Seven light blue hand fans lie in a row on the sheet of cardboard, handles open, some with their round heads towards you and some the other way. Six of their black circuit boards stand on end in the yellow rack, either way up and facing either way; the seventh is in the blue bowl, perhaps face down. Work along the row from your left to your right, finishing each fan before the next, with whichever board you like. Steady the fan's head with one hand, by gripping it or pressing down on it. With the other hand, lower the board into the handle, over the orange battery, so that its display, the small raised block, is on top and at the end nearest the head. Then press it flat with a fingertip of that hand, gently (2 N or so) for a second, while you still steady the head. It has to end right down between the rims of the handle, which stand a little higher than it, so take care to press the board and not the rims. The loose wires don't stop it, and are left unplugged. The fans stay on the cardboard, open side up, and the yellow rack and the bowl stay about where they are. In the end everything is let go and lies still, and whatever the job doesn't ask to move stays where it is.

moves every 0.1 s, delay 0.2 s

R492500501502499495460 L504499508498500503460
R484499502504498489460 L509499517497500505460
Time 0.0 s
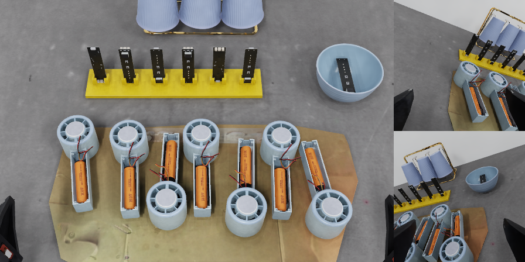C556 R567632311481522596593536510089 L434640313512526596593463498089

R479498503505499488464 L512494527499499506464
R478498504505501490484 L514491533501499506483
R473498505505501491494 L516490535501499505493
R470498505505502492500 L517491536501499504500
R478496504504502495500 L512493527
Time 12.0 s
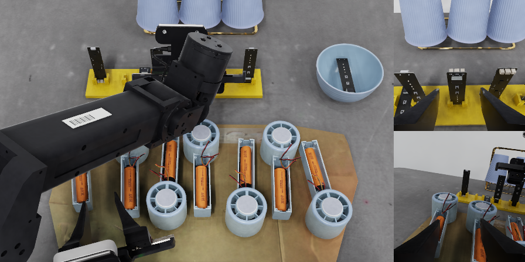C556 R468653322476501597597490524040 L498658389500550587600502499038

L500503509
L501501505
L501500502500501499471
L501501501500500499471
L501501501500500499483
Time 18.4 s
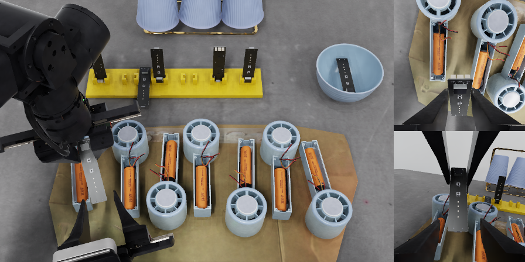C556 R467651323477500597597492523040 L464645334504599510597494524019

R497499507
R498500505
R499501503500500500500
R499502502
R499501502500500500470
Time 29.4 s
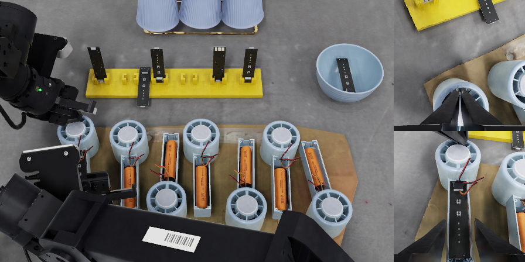C556 R457665336488565575599499517028 L453662362533591526589479460000

R497492510500499500473 L496510494497499503500
R497495519500500500473 L495510494496499503500
R499501519499500500487 L495511494496499504500
R501505513 L496511494496499503500
R498504506 L496510494497499503500
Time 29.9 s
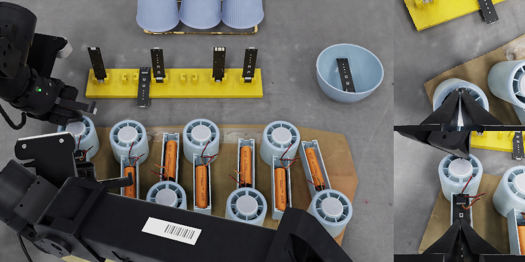C556 R456663341488565575599499516000 L453662362533591526589479460000

R498506503 L495510494496499503500
R499509502 L495511494496499503500
R499510501 L496510494496499503500
R500511500 L496510495497499503500
R500510499 L496510494496499503500
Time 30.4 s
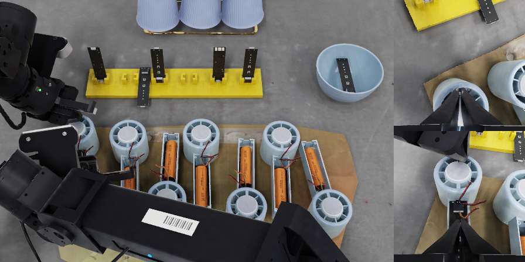C556 R455665342488566575599499517000 L453662362533591526589479460000

R500509499 L495510494496499503500
R501512497 L496511494496499503500
R501514496 L496510495497499503500
R502513497497499499500 L496510495497499503500
R502513497497498498500 L495511494496499503500
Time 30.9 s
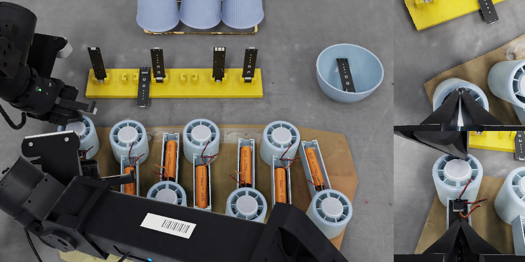C556 R455666343488563577599500515000 L453662362533591526589479460000

R502513496496498498500 L495511494496499503500
R502513496496498498500 L496511494496499504500
R502513496496498498500 L496510494496499503500
R502513496496498498500 L495510494496499503500
R502512496496498498500 L495510494497499503500
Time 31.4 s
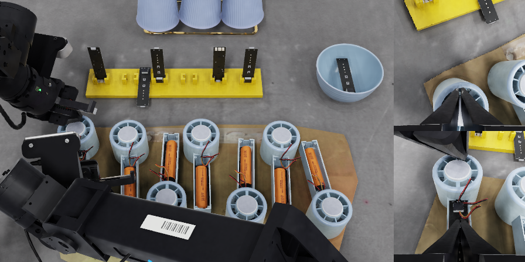C556 R455666343488562577599501515000 L453662362533591526589479460000

R501511497496498498500 L496510495497499503500
R501511497496498498500 L496511494496499503500
R501510497496499498500 L495511494496499504500
R501510496497499499500 L495511494496499503500
R501510497497499499500 L495510494496499503500
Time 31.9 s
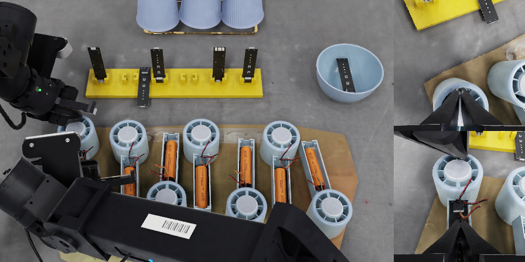C556 R455666343487563577599501516000 L453662362533591526589479460000

R501510497498499498500 L496510495497499503500
R501510497497499498500 L496510495497499503500
R501510497497499498500 L495511494496499503500
R501510497498499498500 L495511494496499503500
R501510497498499498500 L496511494496499503500
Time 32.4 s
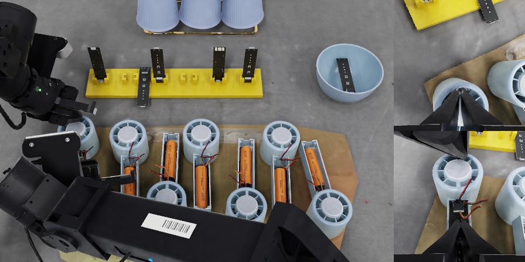C556 R455666343487563577599501516000 L453662362533591526589479460000

R501510497498499498500 L496510494497499503500
R500495498498499498500 L496509495497499503500
R500481500498499499500 L497507495496499503500
R500475500 L498497495496499503500
R500469502 L499487496497499503500
R501466504503495504500 L499481497497499503500
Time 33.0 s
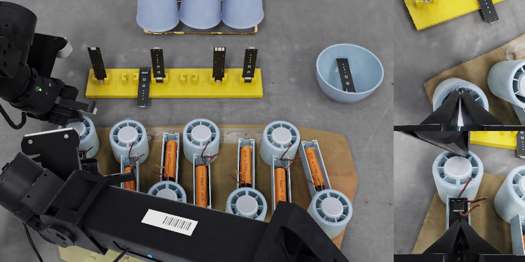C556 R456666341488569572598498519000 L453662362532591525589479460000

R503466506502488508500 L501476500
R506464509502484511500 L503482500501497501539
R509464511503484513500 L505487501503494502539
R514465510503483512500 L509490506505492502528
R518465511503483512500 L512494511506492502509
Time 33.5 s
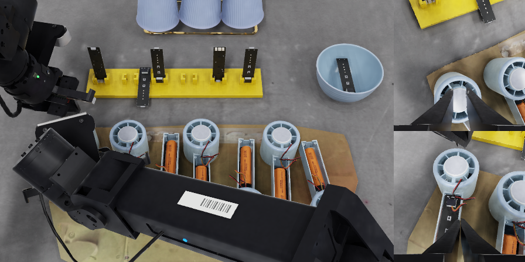C556 R461661341470573562593506537000 L454655361527593524591483463030

R524463512504483512500 L514498513505492502500
R527463512504483512500 L516500514505492502500
R514468510505490509500 L510500510503494501500
R515470510505490508500 L511499511504494501500
R522471508504487509500 L514500514505493501500
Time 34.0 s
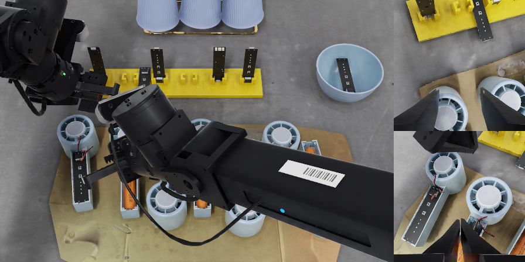C556 R474654343447570547579521558000 L460656365521592532595488471038

R520471512505490508500 L513500512504495501500
R521469513506490508500 L514500512504495500500
R523470508504486508500 L515500514505493501500
R521473509504490507500 L513500512504494501500
R522474509505489507500 L514501513504494501500
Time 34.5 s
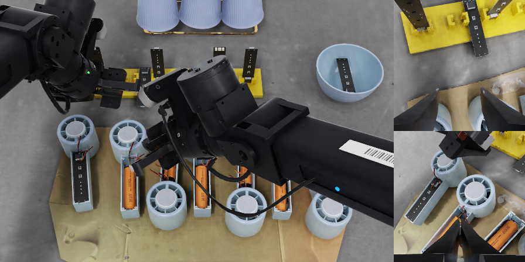C556 R485649343431566530562532572000 L465658370516591537597492479038

R524474507504485508500 L515502515505493501500
R519476509505490506500 L512500511504495501500
R517478508505490505500 L513501511504494501500
R515480505505487506500 L512501514505493501500
R515482508505490505500 L511502511504494501500
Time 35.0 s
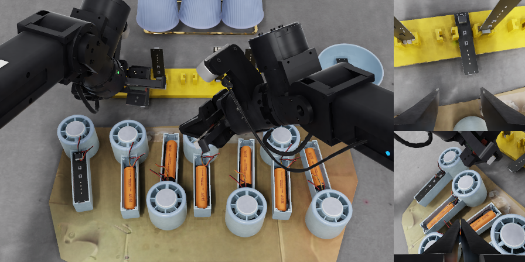C556 R496645344421560514545540580000 L472661375511590542599495485038

R511485507505490504500 L510502511504494501500
R506486504505489504500 L507502512505494501500
R508488505504490504500 L507503511504494501500
R506489505505492503500 L506501508504495501500
R502491504505493503500 L504500507503496501500
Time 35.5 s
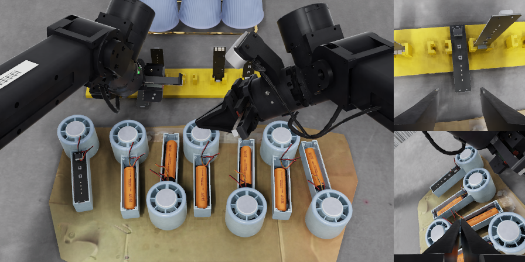C556 R503642345415553498527546584000 L477665379505588546600498492038

R500492504505493503500 L502501507503496500500
R499493504505493502500 L502502507503496500500
R499493504505492502500 L502502507504496500500
R499493504505492503500 L503502506503496501500
R500494503505495502500 L502500504503497500500
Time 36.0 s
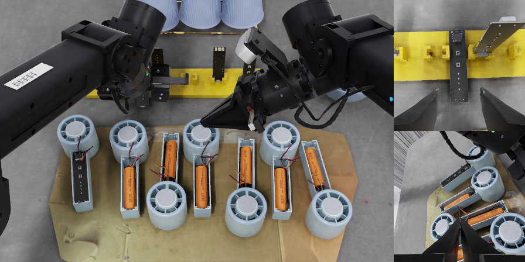C556 R503641345413548487515549586000 L478667381502587549600500497038

R500494503506498500500 L501498503
R499492504507500499500 L500496503
R499492505506500499500 L500495502
R499492505506500499500 L500495502
R499494504505500499500 L500495502
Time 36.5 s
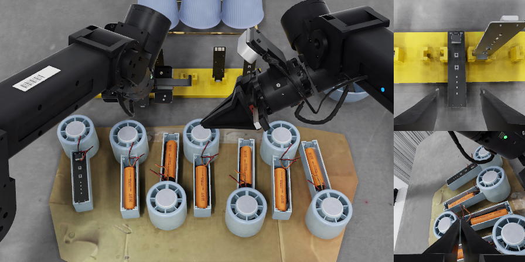C556 R504642345413546483510550586000 L478669381501587550600500498038

R499497502504500499500 L500495502
R500498502 L500496501
L500497501
hold
hold
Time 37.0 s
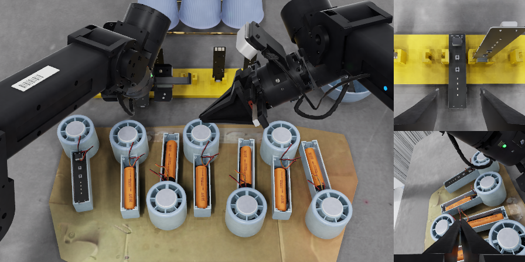C556 R503640346413548485510546588000 L478668382500586551600500499038

hold
L500508503
L500516506501500500500
L499519508
L498519507501500500500
L497513505
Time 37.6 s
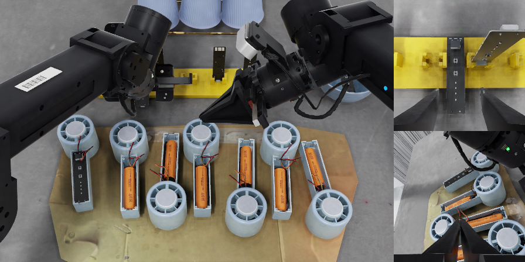C556 R503640346413548486510545589000 L478672384501585552600499499038

L498510504
L499507502
L498506500
L498503500500501501471
L499503501500501501471
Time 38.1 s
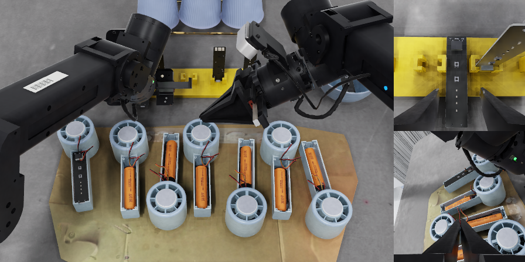C556 R503640346413548486510545589000 L478674385501585553600499500038

L498503500500500501483
L498503500500500500490
L499502500500500500490
L499503499499500500490
L499497498
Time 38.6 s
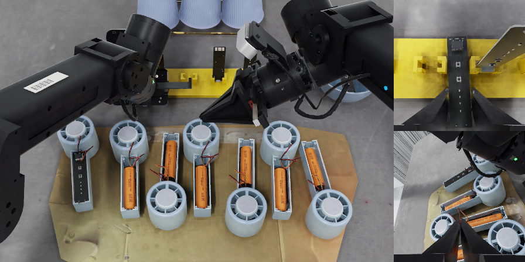C556 R503640346413548486510545589000 L478674385501584554600499499020

L499490498
L500481499
L500473501
L500468501
L500468500
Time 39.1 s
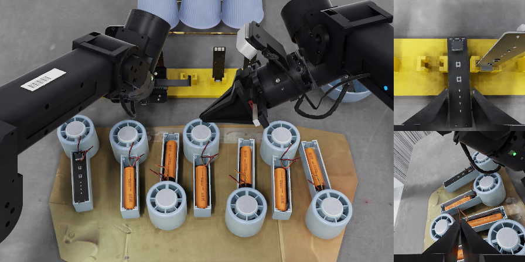C556 R503640346413548486510545589000 L478668385501585553600500500020

L500479499
L500491499
L501498499
L501498500
L501497501
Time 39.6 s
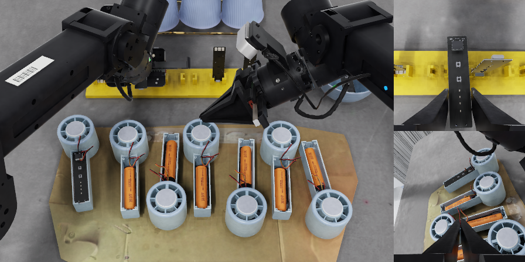C556 R503640346413548486510545589000 L478662385501585553600500500020

L501497501
L501498501
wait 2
L497493493
L494487485
L491484476
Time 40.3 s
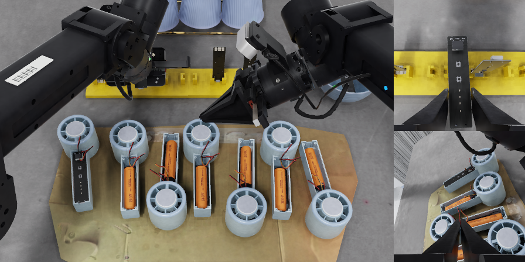C556 R503640346413548486510545589000 L477661383500585553600500500019

L491485470
L493490473
R494502502 L496492471500500498490
R488503504 L496493467499499496490
R483505505 L497492464498499495490
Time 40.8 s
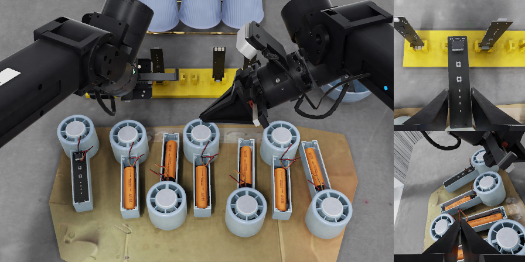C556 R503640346413548486510545589000 L473655371501585552600499499019

R488505504 L500494477499499495490
R485508506 L502497476498499495490
R478511509 L503499468497499495490
R471514510 L504497461497499494490
R480509507 L503498474498499495490
